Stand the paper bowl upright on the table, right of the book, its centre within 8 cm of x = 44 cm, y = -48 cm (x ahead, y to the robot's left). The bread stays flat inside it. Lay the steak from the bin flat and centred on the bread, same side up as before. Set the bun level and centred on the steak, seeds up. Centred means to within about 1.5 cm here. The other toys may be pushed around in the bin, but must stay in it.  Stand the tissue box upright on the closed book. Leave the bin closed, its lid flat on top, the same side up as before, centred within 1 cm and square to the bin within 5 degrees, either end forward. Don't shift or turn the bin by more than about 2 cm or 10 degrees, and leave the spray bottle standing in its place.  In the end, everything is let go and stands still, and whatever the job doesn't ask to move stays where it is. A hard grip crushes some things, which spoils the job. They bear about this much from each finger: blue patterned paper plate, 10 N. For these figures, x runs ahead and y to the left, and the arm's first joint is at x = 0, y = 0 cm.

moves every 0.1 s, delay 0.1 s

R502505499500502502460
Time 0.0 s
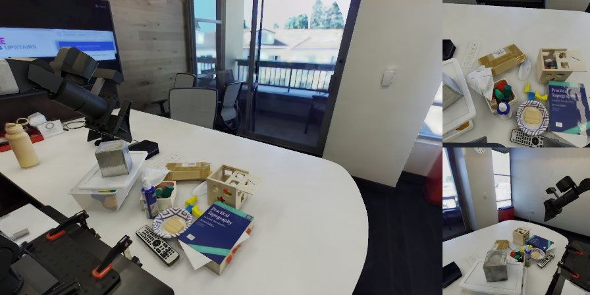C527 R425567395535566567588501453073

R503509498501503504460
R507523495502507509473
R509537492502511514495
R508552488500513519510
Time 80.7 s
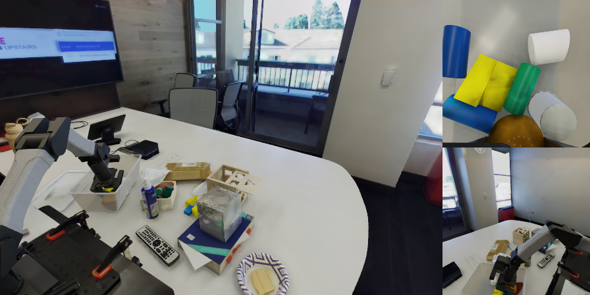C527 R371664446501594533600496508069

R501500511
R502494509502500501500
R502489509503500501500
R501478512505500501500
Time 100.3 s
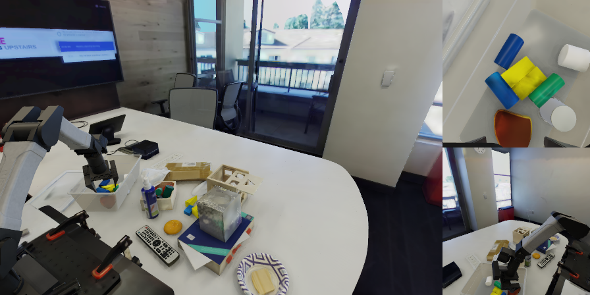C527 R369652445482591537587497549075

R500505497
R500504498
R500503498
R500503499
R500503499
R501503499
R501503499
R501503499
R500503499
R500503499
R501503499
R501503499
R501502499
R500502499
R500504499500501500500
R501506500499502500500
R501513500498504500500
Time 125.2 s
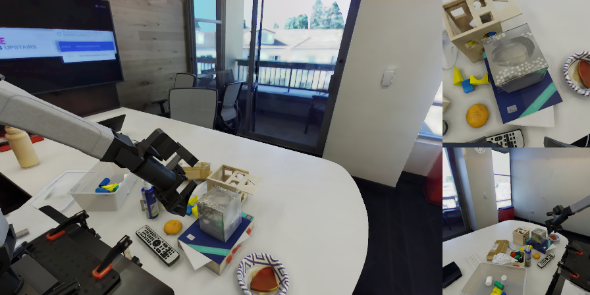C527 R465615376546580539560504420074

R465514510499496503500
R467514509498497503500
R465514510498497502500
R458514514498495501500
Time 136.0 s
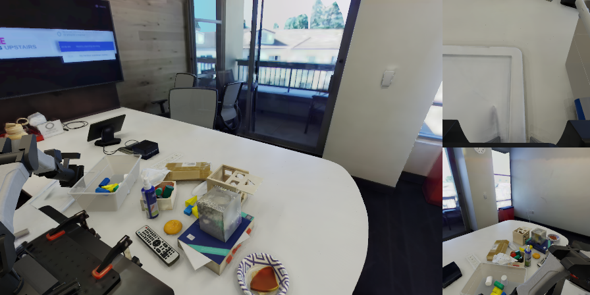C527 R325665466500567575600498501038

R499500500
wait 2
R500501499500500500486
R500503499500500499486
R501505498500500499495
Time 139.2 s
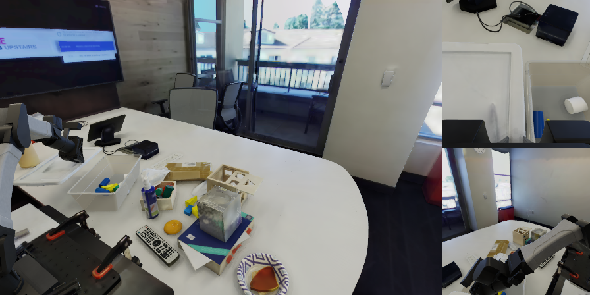C527 R338629466502569572600497499016

R538476496504498502490
R524471498505497502490
R525467500506497502490
R529466501506498502490
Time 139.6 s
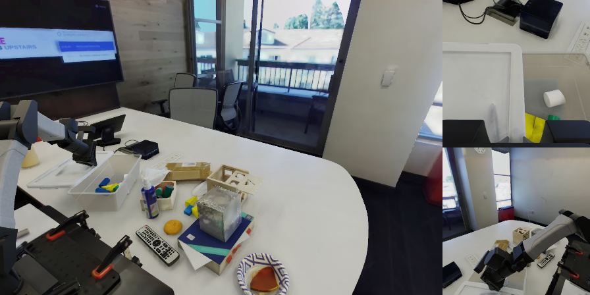C527 R352632464503571570600497498016

R534467499506497502490
R527469500506498502490
R529471500505498501490
R531472499505498501490
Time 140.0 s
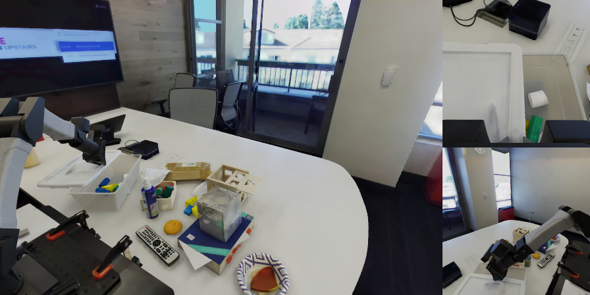C527 R363631463503571570600498498016

R534472498506497501490
R523471500506498501490
R527474501506498501490
R528476501507498501490
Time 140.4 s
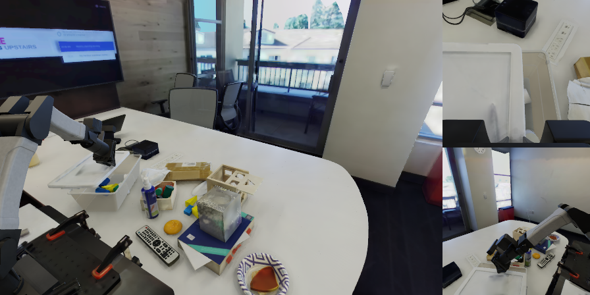C527 R374632463503571570600498498016

R524477500507497501490
R523481500506498500490
R519482501507498500490
R513483502507497500490
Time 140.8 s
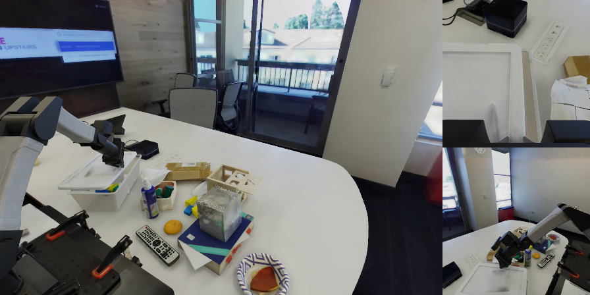C527 R383633463502570572600499498016

R510485500505497500490
R507486500505498500490
R506487501505498501490
R505490499504499501490
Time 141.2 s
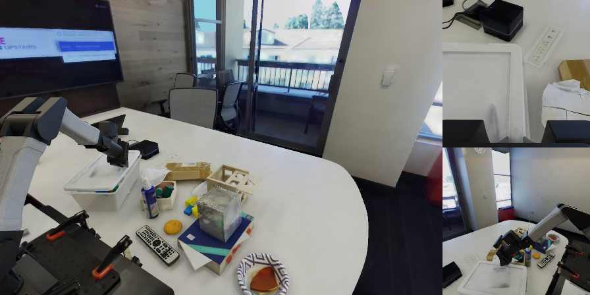C527 R387633463501567574600499499017

R505492499503499500490
R506494498503499500490
R505495498503499500490
R504496497
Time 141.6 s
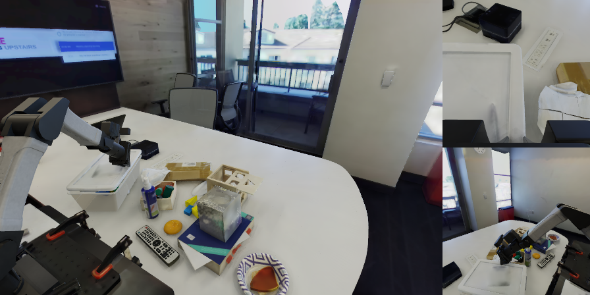C527 R389633464501566575600499500017

R501496497
R499495497
R499495497
R499495497
R499495497
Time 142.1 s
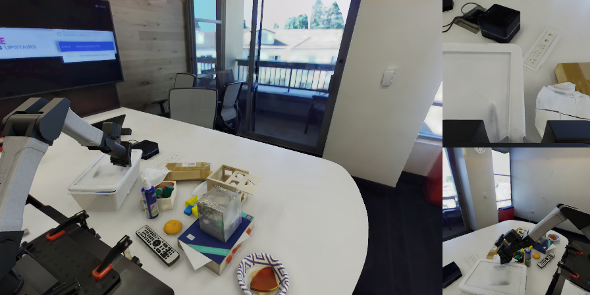C527 R390634464501565576600499500017

R499494498
R500491500
R500489502
R500489503
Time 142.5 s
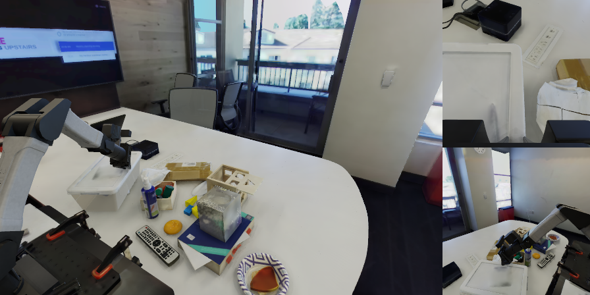C527 R390635462500566575600500500017

R500488503
R500489503
R500491502
R500496501
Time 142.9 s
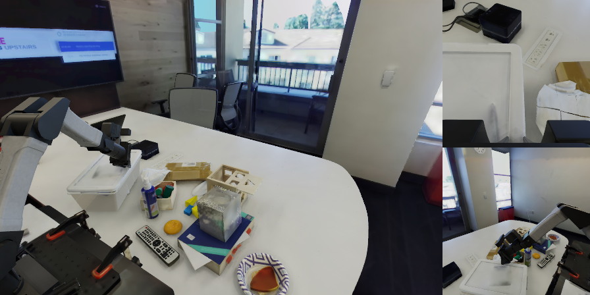C527 R390633463500565576600500500017

hold
R500503499
R500503499
R500503499
R500503499
R500503499
R500503499
R500502500
R500502500
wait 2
R500503500
R500505499
R500508498498500500490
R500511498
R500513497
R500516496497500500490
R500519495496500500490
R500520495496500500490
R500519495496500500490
R500520495496500500490
R500520495496500501490
R500519495496500501490
R500519495496500500490
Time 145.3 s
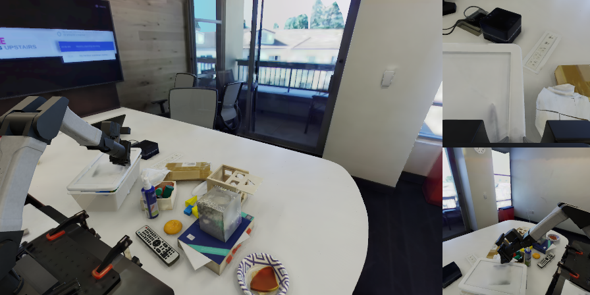C527 R390632463500564577600499500017

R500517496496500500490
R500511497
R500503500
R500498502
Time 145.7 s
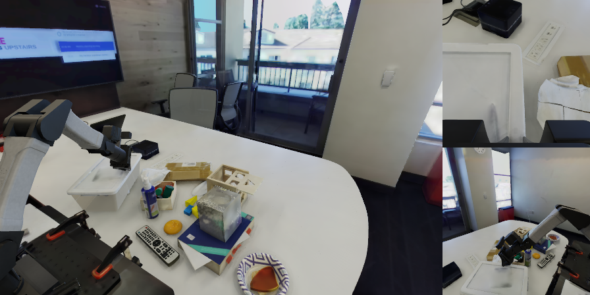C527 R390637462500567574600500500017

R500497502
R500497502
R500497502
R500497502
R500497502
R500497502
R500497502
R500497502
R501497502
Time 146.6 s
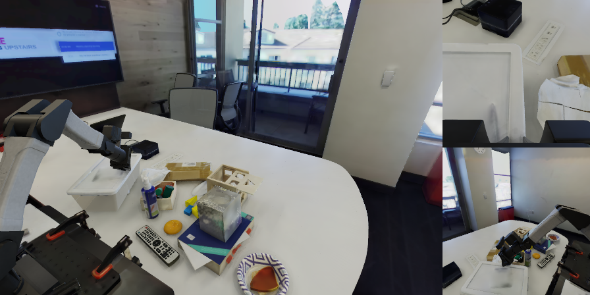C527 R390637462500567574600500500017

R501497502
R500497502
R500498502
R500498501
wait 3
R500499500501500500521
R500499500501500500521
R500500500500500500520
R500501498
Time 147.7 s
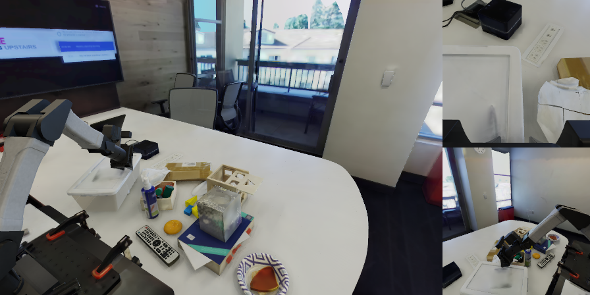C527 R390636462500567575600500500038

hold
hold
hold
hold
hold
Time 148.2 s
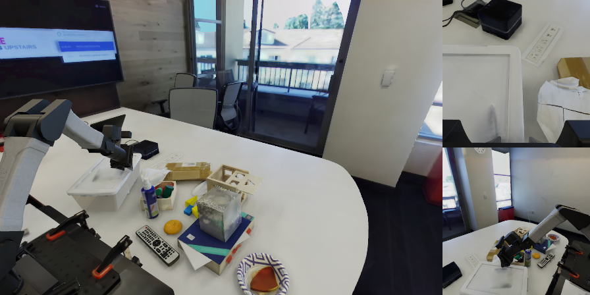C527 R390637462500567574600500500036

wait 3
R500496501501500500500
R500491502
R501480504504500500500
R501468507507500500500
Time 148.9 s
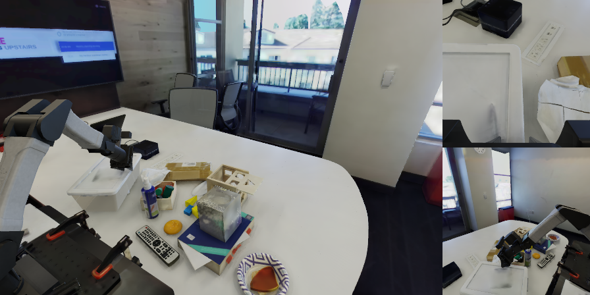C527 R390637462500568574600500500036

R501455510510500499500
R501446512512500499500
R505449502509502500500
R509458491506504501500
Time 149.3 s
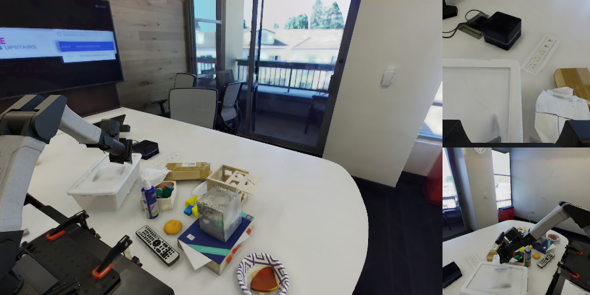C527 R390627464500562578600499500036

R516473475500506501500
R521487462495508502500
R524496457493510503500
R517498468495508503500
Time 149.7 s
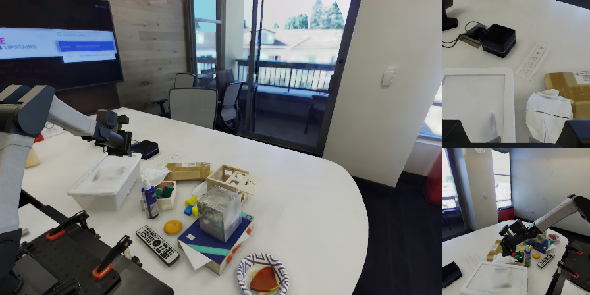C527 R394618458503562579600500497036

R517496469496508502500
R517494466495508502500
R521494459494510502500
R519493469496509502500
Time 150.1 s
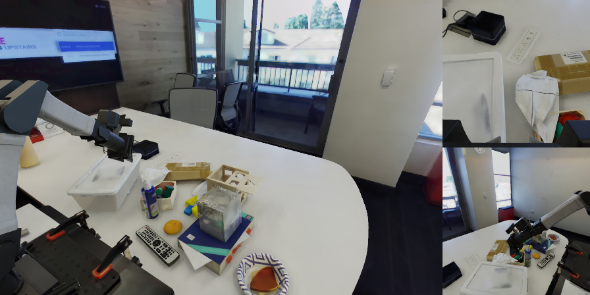C527 R399617447506567574599502490036

R519493468496509502500
R518495464495509502500
R520497457494510502500
R517496468496509501500
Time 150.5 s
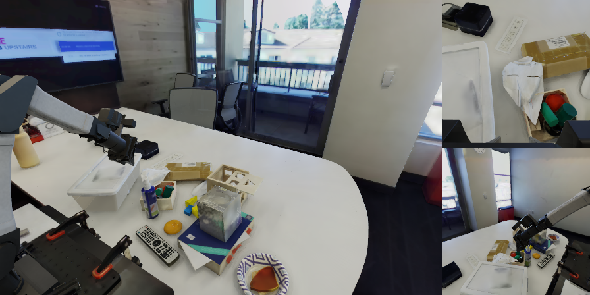C527 R405615437510572569598503482036

R517496468495509501500
R518497464494509502500
R521498457493510502500
R518498468496508501500
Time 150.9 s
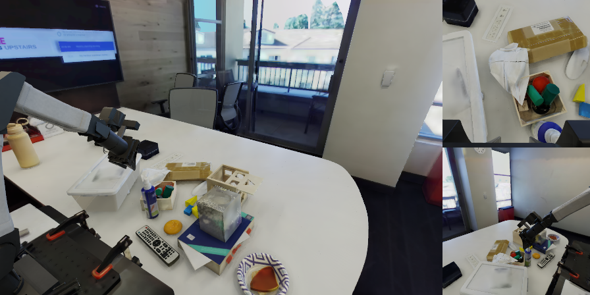C527 R411614426514577562596503474036

R520499470496508501500
R522502468495508502500
R526504463493509502500
R532506469494509502500
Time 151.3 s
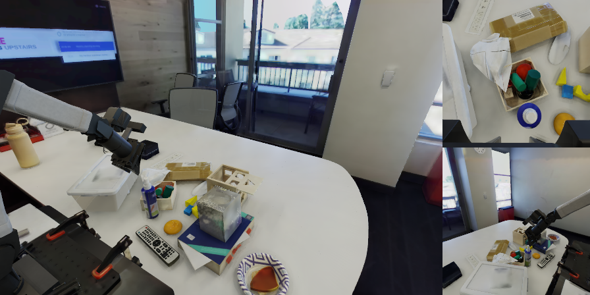C527 R419613417518580556594503465036

R535508476495508502500
R537510480495508501500
R539512485495506502500
R539515492495505502500
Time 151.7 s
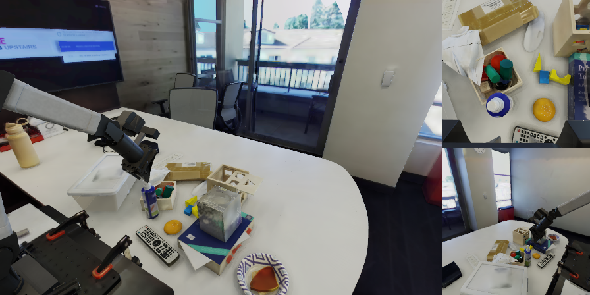C527 R431614408524584549588502453036

R540517494495505502500
R527513497497503502500
R524519497497503501500
R525525498497503501500
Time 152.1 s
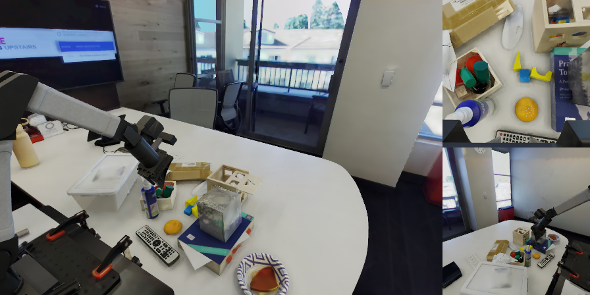C527 R443618405526586543584501446036

R523526499497503502500
R518534499498503501538
R513539502500502500538
R507538502500501500524
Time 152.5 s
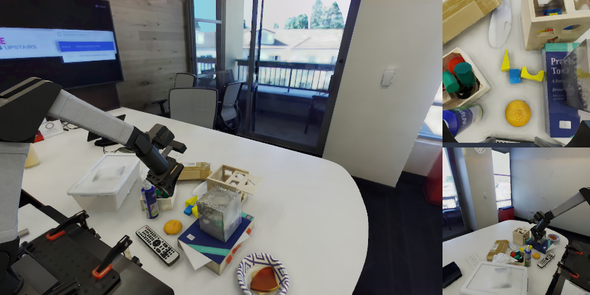C527 R451626405528587541582501443061

R500547495497502502500
R496554492496502503500
R495553491495502503500
R493556489495503503500
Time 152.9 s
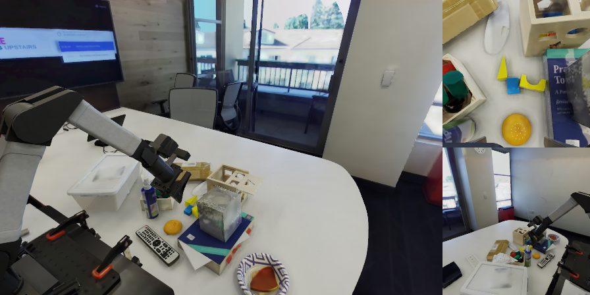C527 R453636408530585543582500442075

R494553490496503502500
R494550490496504503500
R493539488495504503500
R494534490496503503500
